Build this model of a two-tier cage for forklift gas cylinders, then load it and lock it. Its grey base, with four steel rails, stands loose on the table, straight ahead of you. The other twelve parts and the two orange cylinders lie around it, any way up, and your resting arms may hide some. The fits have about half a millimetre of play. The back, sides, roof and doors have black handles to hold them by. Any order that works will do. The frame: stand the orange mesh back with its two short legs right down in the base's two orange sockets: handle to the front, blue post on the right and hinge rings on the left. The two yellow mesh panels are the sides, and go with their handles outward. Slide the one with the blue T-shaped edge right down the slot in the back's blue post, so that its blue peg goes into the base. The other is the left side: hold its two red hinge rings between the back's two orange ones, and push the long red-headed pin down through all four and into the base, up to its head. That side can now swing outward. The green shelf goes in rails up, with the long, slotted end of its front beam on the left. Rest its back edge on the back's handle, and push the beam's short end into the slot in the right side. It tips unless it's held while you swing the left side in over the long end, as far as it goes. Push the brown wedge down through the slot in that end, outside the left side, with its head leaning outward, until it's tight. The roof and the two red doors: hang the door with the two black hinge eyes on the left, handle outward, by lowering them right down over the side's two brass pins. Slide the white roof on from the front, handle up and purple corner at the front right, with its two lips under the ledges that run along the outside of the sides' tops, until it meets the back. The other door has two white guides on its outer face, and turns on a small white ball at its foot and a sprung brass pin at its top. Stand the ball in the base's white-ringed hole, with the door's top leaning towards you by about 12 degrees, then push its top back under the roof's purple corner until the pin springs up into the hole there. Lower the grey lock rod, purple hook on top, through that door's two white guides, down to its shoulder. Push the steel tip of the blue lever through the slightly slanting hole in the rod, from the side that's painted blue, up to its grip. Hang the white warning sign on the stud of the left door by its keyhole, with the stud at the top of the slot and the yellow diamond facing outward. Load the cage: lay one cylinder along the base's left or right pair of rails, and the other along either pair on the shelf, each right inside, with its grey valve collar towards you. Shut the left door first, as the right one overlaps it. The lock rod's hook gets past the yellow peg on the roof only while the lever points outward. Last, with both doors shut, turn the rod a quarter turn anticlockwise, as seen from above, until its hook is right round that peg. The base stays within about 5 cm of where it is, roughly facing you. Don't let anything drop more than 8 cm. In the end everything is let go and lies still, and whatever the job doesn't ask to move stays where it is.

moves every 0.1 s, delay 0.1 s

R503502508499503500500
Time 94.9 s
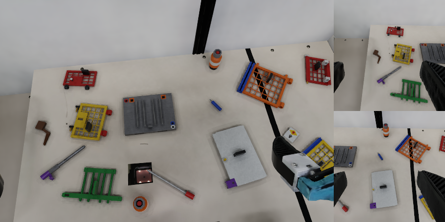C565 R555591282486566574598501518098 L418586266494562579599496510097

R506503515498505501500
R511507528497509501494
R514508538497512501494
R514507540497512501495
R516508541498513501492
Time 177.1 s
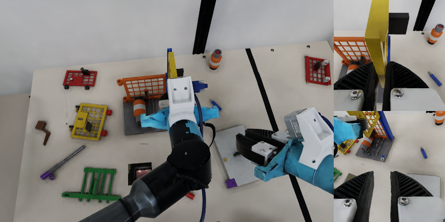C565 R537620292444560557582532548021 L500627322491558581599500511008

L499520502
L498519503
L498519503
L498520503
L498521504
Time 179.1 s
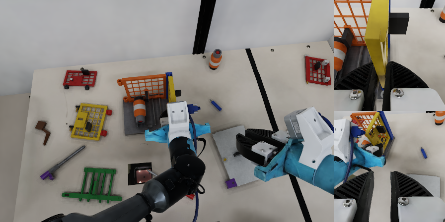C565 R537620292444560557582532548021 L501652322491558581599499511008

L499501502
L498500502
L498500502
L498499502
L499499502
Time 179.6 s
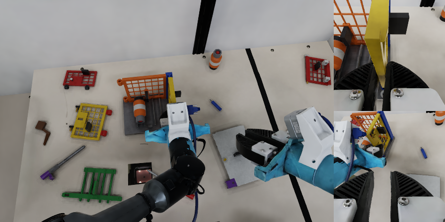C565 R537620292444560557582532548021 L500653322491558581599500511008

L499499502
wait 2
L500500500
L501501500
L500502500
L500504500
L500506501
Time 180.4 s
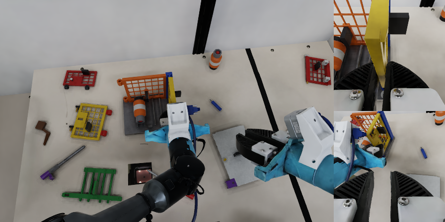C565 R537620292444560557582532548021 L500653322491558581599500511008

L499507501499499500492
L500509500
L500510500
L499508499
L499506499499499500492
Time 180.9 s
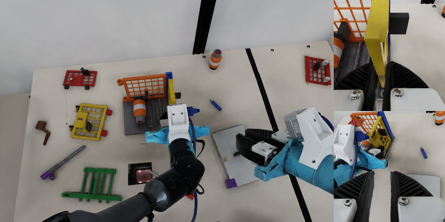C565 R537620292444560557582532548021 L500656322491558581599500511008

L499505499
L499505499
L499504499
L499504499
L499504499
L499504499
L499504499
L499503499
L499503499
L499503499
L499503499
L499503500
L500503500
L499502500
L499501500
L498500501
L498499501500499500492
L499499501
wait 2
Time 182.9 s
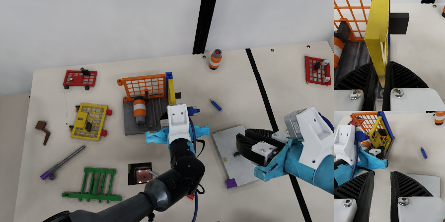C565 R537620292444560557582532548021 L501656322491558581599500511008

L498499501500499500520
L498499501501499500520
L499499501501499500515
L500492502
L500490502
